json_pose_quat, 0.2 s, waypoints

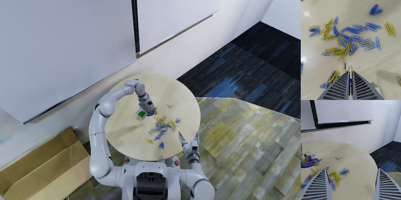R 363 -256 165, 94 1 -34, 0 -100 -1, 119. L 553 23 95, -10 -26 -96, -67 73 -13, 5. Camera -142 0 1317, 56 2 -83, 4 -100 0
{"right": {"position": [0.363, -0.256, 0.165], "rotation": [0.005, -0.817, 0.002, -0.576], "gripper": 0.119}, "left": {"position": [0.553, 0.023, 0.095], "rotation": [0.095, 0.352, -0.925, 0.105], "gripper": 0.005}}

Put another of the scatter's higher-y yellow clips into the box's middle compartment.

{"left": {"position": [0.589, 0.033, 0.103], "rotation": [0.079, 0.397, -0.906, 0.123]}}
